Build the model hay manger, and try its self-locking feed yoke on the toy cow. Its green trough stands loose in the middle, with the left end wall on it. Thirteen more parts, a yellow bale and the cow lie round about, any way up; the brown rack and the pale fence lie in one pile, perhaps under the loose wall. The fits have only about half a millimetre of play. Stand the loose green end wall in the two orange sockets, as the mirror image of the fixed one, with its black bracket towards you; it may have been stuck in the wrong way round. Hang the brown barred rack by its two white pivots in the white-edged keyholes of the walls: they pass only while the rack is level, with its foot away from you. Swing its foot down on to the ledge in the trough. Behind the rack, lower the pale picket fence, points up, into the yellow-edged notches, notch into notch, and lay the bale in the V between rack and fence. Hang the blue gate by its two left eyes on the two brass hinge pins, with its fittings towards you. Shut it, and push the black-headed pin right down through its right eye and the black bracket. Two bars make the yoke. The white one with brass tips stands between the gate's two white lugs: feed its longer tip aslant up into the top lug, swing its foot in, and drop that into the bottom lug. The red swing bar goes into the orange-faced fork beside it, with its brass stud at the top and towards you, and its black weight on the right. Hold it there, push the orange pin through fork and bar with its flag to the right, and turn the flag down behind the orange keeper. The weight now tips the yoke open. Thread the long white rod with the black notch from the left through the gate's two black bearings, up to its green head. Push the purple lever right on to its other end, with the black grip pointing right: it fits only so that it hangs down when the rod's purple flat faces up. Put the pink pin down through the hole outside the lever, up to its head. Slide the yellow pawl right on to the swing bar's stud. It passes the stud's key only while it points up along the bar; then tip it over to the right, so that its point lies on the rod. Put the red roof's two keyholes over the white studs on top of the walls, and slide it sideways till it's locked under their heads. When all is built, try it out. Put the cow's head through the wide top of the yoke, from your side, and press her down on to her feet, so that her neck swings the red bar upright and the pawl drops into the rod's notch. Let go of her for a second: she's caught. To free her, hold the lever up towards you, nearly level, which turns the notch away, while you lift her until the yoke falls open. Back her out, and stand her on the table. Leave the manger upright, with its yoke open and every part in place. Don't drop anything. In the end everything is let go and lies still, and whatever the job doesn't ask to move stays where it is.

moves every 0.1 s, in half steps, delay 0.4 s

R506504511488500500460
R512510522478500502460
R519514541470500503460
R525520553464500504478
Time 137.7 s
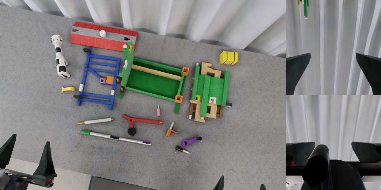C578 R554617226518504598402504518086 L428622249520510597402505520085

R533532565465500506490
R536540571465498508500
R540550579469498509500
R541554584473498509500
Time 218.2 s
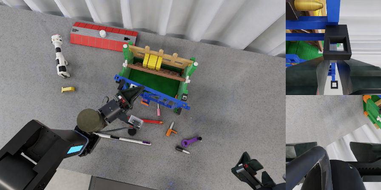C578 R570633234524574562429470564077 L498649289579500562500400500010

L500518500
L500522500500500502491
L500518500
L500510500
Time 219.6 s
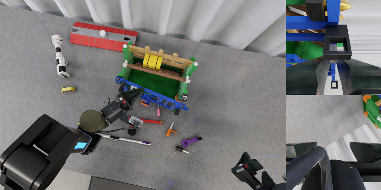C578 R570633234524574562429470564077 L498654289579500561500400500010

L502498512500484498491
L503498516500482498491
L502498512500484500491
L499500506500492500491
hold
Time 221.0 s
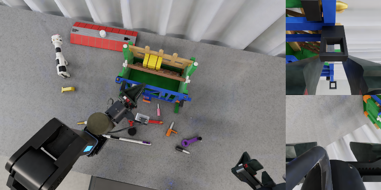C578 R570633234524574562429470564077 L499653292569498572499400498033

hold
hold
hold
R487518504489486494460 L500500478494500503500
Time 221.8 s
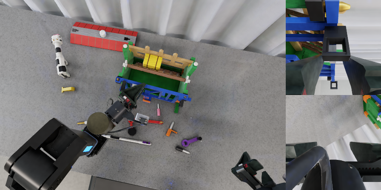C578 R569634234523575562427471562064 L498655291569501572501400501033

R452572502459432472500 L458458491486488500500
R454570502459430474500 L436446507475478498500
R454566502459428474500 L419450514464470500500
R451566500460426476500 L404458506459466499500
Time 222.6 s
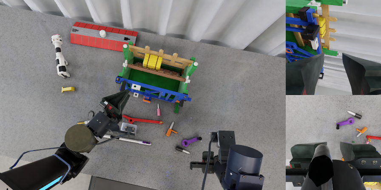C578 R550658239509595531401513490030 L481639283556520581500403524033

R454570494459424483500 L384506475461462496500
R459568487461430486500 L384508473463462496500
R464564482463436488500 L386506471463462494500
R470556479466446490500 L387500468464460492500
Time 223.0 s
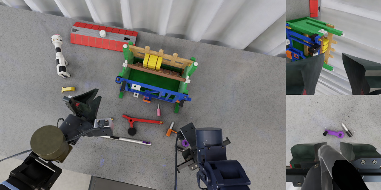C578 R541670241511599512420516442030 L459635280536540584489412546033

R478548477470454491500 L391494468466460490500
R490528479481474495500 L400492458467462487500
R499512482489490498500 L408488449467464487500
R504504485492498499500 L426488448471468487500
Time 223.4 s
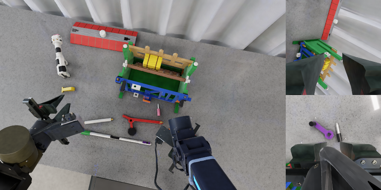C578 R532682241517599497452506412030 L436635274515558580472425559033

R504504485494500499500 L440490447478472488500
R504504485494500499500 L472494468487486492500
R504504485494500499500 L496494488495496495500
R502504489 L504492501
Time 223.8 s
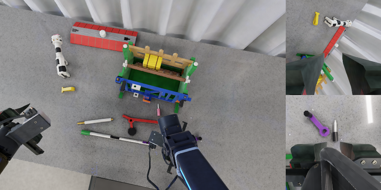C578 R530685240519598494463502407030 L417633266500572570451439562033

R501502492 L505490503
R501502496 L505490505
L505490505
L503492504
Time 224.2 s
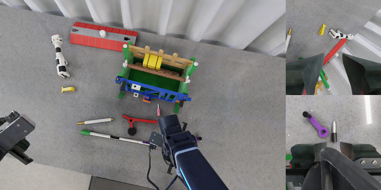C578 R531686239520598492463500407030 L413634261497577564444445562033

L503496504
hold
hold
hold
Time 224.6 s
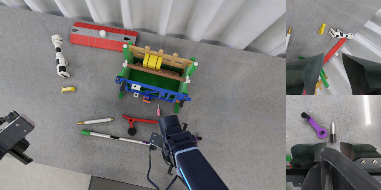C578 R531686238520598492463500407030 L413633262498576565444445562033

R500510500
R502518500
R502524500
R502524502
R501526504
R501526504
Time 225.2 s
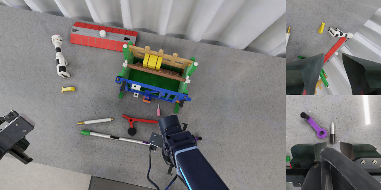C578 R531688238520598491463499407030 L413632262498576565444445562033

R501518504
R500510502
R500504502
hold
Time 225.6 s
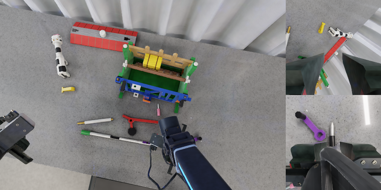C578 R531692238520598491463499407030 L413632262498576565444445562033

hold
hold
R500502502500500500470
R500502502500500500470
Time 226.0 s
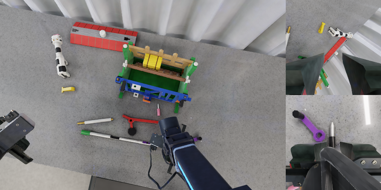C578 R532694238520598491463499407030 L413632262498576565444445562033

R500500500500500500484
R500500500500500500487
R500500500500500500487
R500500500500500500487
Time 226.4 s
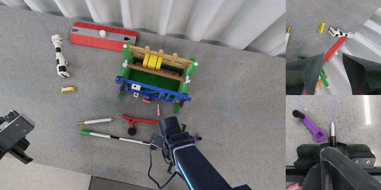C578 R532694238520598491463499407014 L413632262498576565444445562033

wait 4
R500488500
R500474500
R499458504503504504490
R497448507505506507490
R489452518514518522490
R482458527522528537490
R479460544530534548490
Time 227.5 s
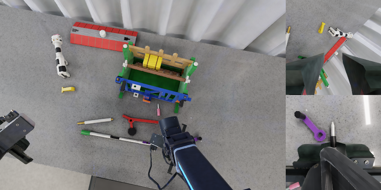C578 R531690238519598492463499407014 L413632262498576565444445562033

R475458555537536553490
R478448561540534556490
R480438562542530556490
R486426561544524555490
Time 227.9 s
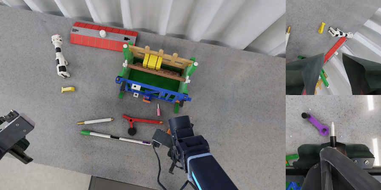C578 R530682242499600502450501414014 L413632262498576565444445562033

R490418559544522554490
R496408560543516552490
R497402557545512549490
R501396557546508547490
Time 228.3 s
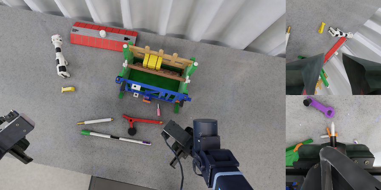C578 R527671252466588532431500427014 L413632262498576565444445562033

R505392556546504543490
R508398561543500537490
R509408565540496532490
R507428568535494527490
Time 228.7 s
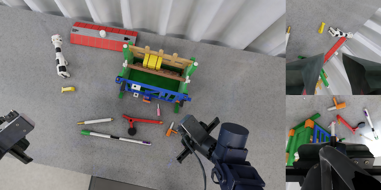C578 R528657260448566554426496433013 L413632262498576565444445562033

R505444566528492522490
R504460558523492516490
R504472548518494513490
R503496528512496508490
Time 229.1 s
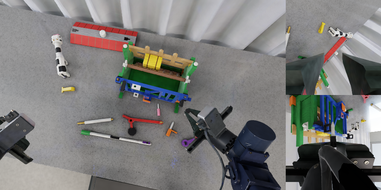C578 R530642272436540566427497431013 L413632262498576565444445562033

R503514516509498505490
R501510508505500503490
R501498504
R501490504
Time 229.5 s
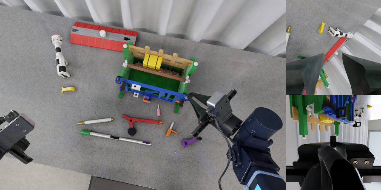C578 R531639281431527567430499428013 L413632262498576565444445562033

R501492504
R501492504
R500492502
R500494502
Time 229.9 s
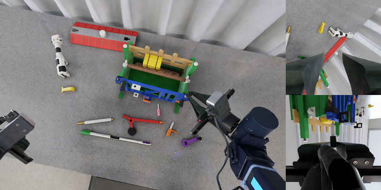C578 R531641281430526567430498428013 L413632262498576565444445562033

R500496502
hold
hold
hold
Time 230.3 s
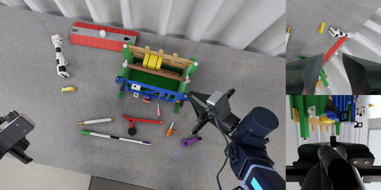C578 R531641282430525567430499428013 L413632262498576565444445562033

hold
R498504500492496489490
R498508500483494481490
R499510496485496484490
R499516492490498491490
R499512496
R500506500
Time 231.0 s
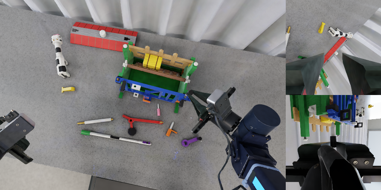C578 R532639283431530565431500427013 L413632262498576565444445562033

R500504500
R500506500
R500504500
hold
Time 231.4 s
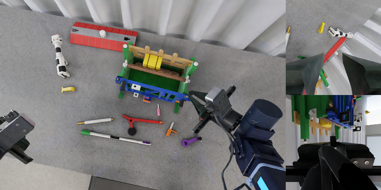C578 R531641282431535563432499427013 L413632262498576565444445562033

hold
hold
hold
R498506500
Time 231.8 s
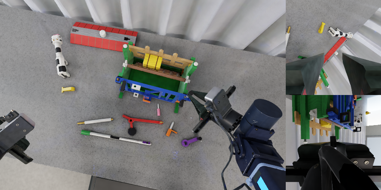C578 R531641282431535563432499427013 L413632262498576565444445562033

R494512501
R496518501
R500520500
R500520502
R500520502
R502520502
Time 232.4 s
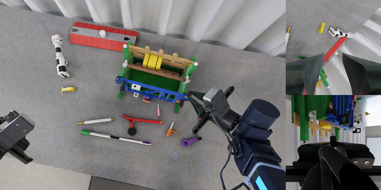C578 R531643282431536563432499426013 L413632262498576565444445562033

R502518502
R500514500
R500514500
R500516500500498502490
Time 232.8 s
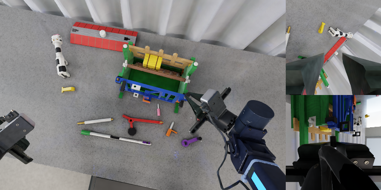C578 R531647282431536563432499426013 L413632262498576565444445562033

R500514500
R498506500
hold
hold
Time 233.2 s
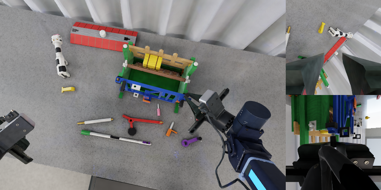C578 R531650282431536563432499427013 L413632262498576565444445562033

hold
hold
hold
R502502500500502500517
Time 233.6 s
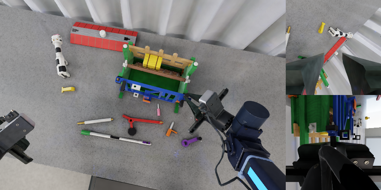C578 R531651282431535563433499426013 L413632262498576565444445562033

R502502498500502498517
R500502498500500500514
hold
hold
hold
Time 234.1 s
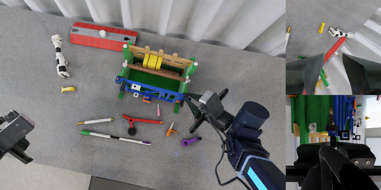C578 R531651282431535563432500426028 L413632262498576565444445562033

hold
R507482493 L509514503495486483494
R518468485500500500500 L519530507490470463494
R528458475497508494500 L532546511483452446500
R535458470494516491500 L538552512479440437500
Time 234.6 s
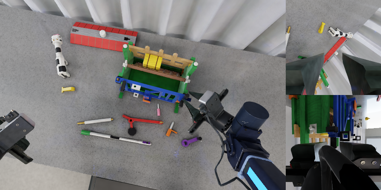C578 R531651282431535563432500426030 L413632262498576565444445562033

R549466455489528482500 L540556509477430433500
R561472443484538476500 L540558509475426433500
R568480432481544473500 L542558507471424438500
R569488426479544471500 L541556505468422443500
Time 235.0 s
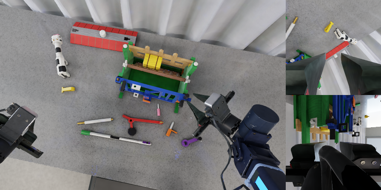C578 R534644278434537565430500429030 L418641263504582557418470548028

R572494421477546471500 L539556506467420447500
R571496417477546469500 L539556504465418449500
R571494417477546469500 L539556504462416454500
R573492415477546471500 L539556504460414458500
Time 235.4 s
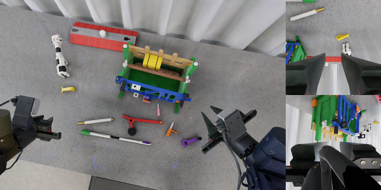C578 R545638265458553574415507448030 L426653264513589544401512505028

R571490415477544471500 L537558504459414464500
R565488416479542473500 L537560502456414467500
R554486422482538477500 L536564500455412473500
R547488429485534480500 L534566496454410477500
